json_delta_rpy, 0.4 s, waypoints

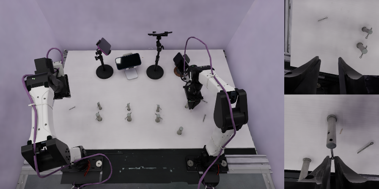R 287 -253 70, -2 1 -100, 10 -100 -1, 5. L 266 372 222, 49 10 -87, 21 -98 0, 30. Camera -183 13 960, 52 0 -85, 0 -100 0

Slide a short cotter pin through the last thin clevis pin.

{"right": {"position": {"x": 6.7, "y": 0.4, "z": 0.0}, "rotation": {"roll": 0.3, "pitch": 0.1, "yaw": 0.0}, "grip": 0.00}, "left": {"position": {"x": 0.0, "y": 0.0, "z": 0.1}, "rotation": {"roll": 0.0, "pitch": -0.1, "yaw": 0.0}}}
